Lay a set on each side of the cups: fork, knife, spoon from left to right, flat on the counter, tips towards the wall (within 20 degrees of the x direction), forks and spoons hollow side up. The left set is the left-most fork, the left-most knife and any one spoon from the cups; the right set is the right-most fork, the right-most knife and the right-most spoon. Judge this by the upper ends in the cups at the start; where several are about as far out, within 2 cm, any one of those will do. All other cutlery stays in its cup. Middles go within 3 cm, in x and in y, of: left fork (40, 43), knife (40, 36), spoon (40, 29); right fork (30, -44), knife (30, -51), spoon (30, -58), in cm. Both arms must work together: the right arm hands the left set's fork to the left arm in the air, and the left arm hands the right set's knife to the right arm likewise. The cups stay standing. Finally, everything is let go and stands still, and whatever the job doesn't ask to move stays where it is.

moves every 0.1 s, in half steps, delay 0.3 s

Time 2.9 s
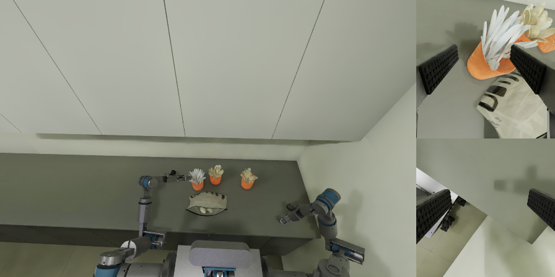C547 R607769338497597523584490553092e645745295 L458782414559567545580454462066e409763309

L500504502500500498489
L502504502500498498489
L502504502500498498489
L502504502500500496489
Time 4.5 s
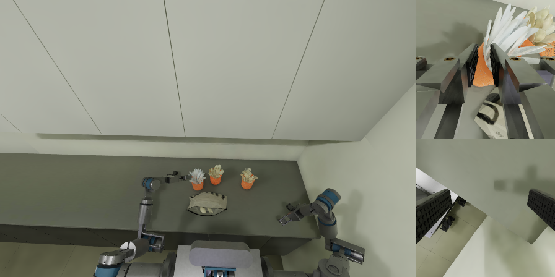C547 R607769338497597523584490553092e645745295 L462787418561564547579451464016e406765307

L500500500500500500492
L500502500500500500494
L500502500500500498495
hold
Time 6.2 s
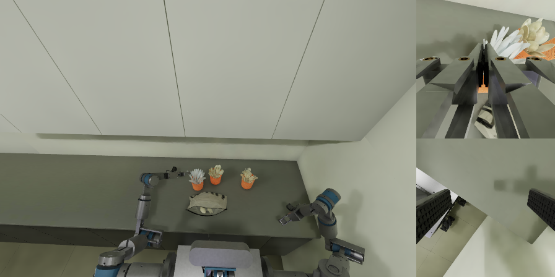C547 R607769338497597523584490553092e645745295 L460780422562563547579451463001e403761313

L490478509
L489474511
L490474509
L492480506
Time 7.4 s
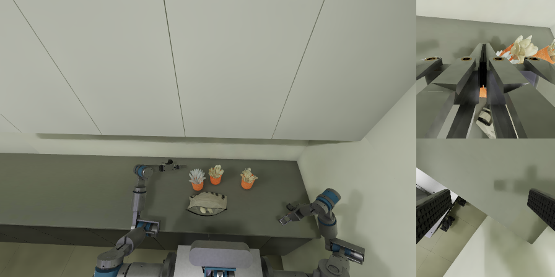C547 R607769338497597523584490553092e645745295 L455766427561564547579451463000e400753322

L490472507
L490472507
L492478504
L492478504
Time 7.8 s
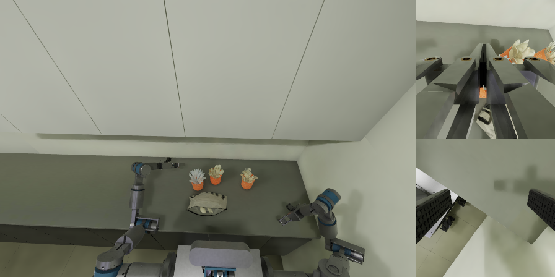C547 R607769338497597523584490553092e645745295 L453761428561564547579451463000e398751324

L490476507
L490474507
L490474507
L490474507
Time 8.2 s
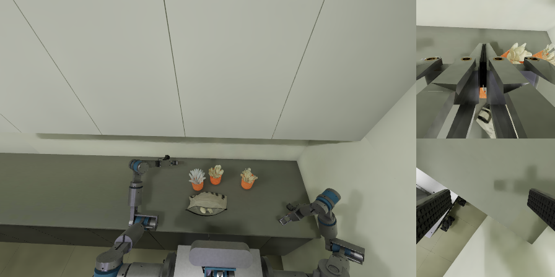C547 R607769338497597523584490553092e645745295 L451756429561564547579451463000e397748327

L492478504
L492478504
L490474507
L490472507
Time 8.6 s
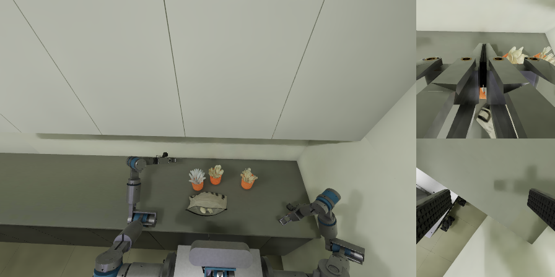C547 R607769338497597523584490553092e645745295 L449751430561564547579451463000e396744330

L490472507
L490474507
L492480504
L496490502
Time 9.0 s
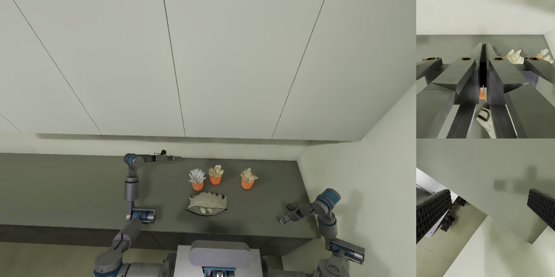C547 R607769338497597523584490553092e645745295 L447746432561564547579451463000e395741332

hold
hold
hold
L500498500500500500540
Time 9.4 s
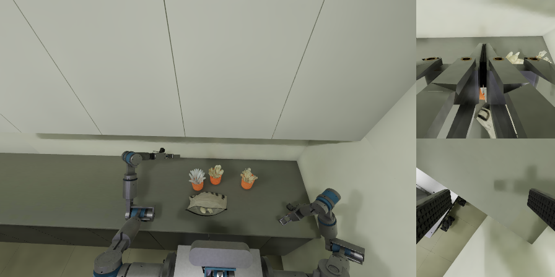C547 R607769338497597523584490553092e645745295 L445743433561564547579451463000e394738334

L500500500500500500540
L500500500500500500540
L500500500500500500533
L500500500500500500520
L500500500500500500510
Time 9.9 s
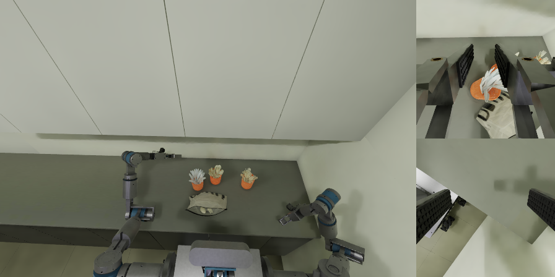C547 R607769338497597523584490553092e645745295 L445743433561563547579451463035e394738334

hold
hold
hold
hold
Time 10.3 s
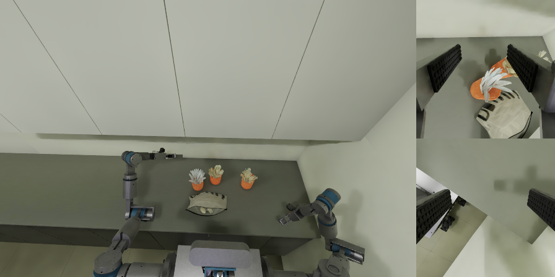C547 R607769338497597523584490553092e645745295 L445743433561563547579451463060e394738334

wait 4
L508524494500504502500e500512492
L525580476500512504500e500542470
L543640451498522504500e499570444
L550664433498524502500e498580428
L548654427498522500500e498574426
L533602446498514498500e499548448
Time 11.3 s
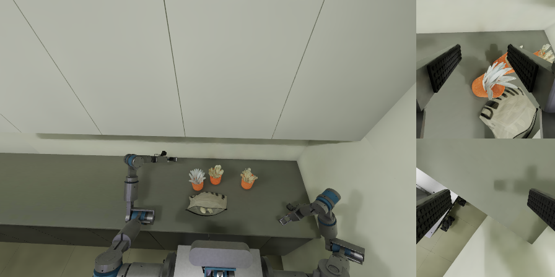C547 R607769338497597523584490553092e645745295 L448754429563564543577452458060e394743330

L513542475e499520478
L502508496
hold
hold
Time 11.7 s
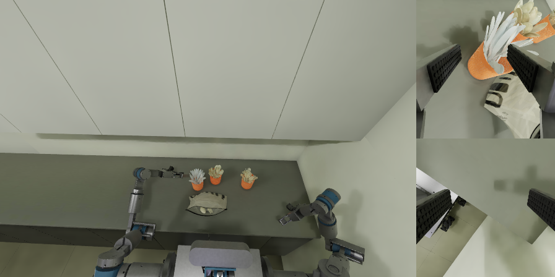C547 R607769338497597523584490553092e645745295 L456780417568565534571452449060e393756318

hold
L502502500500502500494
L504504502500504500494
L504504502500504498489
L504504502500502498489
L502504502498502498489
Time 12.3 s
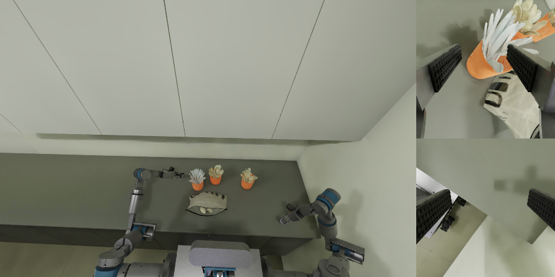C547 R607769338497597523584490553092e645745295 L457781417569565533570452448058e393756318

L504504504498504498489
L504504504500504498489
L504504502500502498489
L504504502500502498489
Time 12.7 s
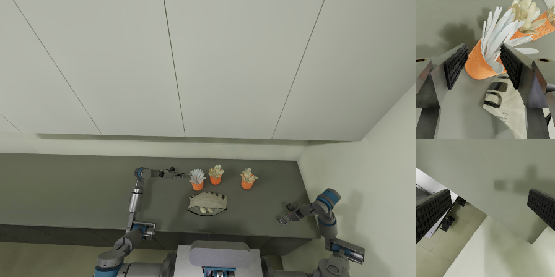C547 R607769338497597523584490553092e645745295 L458782417570564531569450447042e393755319

L504504502500504498489
L504504502498504498489
L502504504498504498493
L504506504
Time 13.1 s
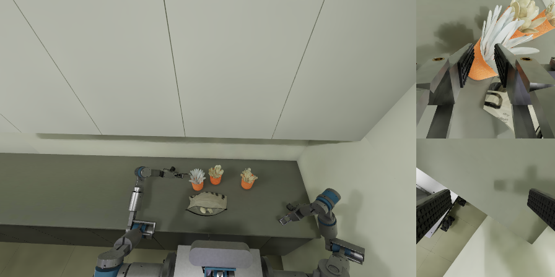C547 R607769338497597523584490553092e645745295 L459783417572563529567450445025e393754320

L506506504
L508506502
L506506502
L506504504
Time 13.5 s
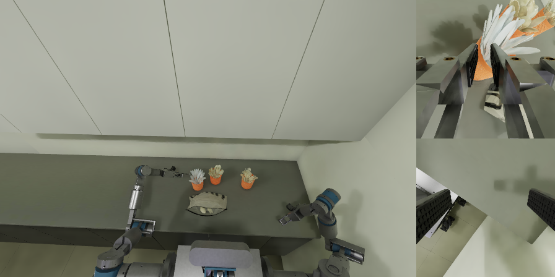C547 R607769338497597523584490553092e645745295 L460784418573563527565448444016e393753321

L506504502
L504504502
L504504502
L504504502
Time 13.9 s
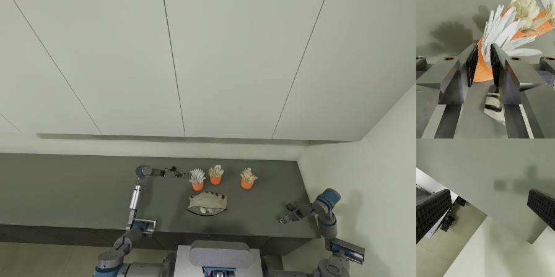C547 R607769338497597523584490553092e645745295 L461784419573563527565448445016e394753321

L504502502
L504504500
L504504502
L504504502
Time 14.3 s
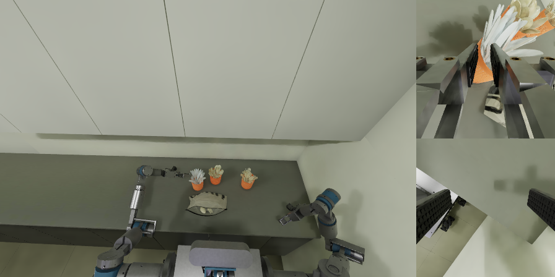C547 R607769338497597523584490553092e645745295 L461785419573563527565448445016e394753321

L502504502
L502504502
L504504500
L504502500
